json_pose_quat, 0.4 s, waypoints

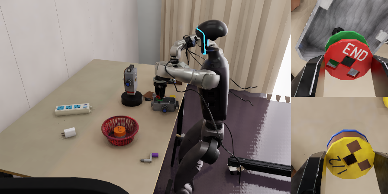R 243 -177 98, 0 0 -100, 22 98 0, 39. L 260 27 80, 0 3 -100, -74 67 2, 38. Camera -97 1120 756, 32 -80 -51, -93 -37 0
{"right": {"position": [0.243, -0.177, 0.098], "rotation": [0.001, -0.109, -0.994, -0.001], "gripper": 0.039}, "left": {"position": [0.260, 0.027, 0.080], "rotation": [0.004, -0.407, 0.913, 0.012], "gripper": 0.038}}

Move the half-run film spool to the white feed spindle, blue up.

{"right": {"gripper": 0.000}, "left": {"position": [0.264, 0.023, 0.074], "rotation": [-0.002, -0.398, 0.917, 0.001], "gripper": 0.000}}
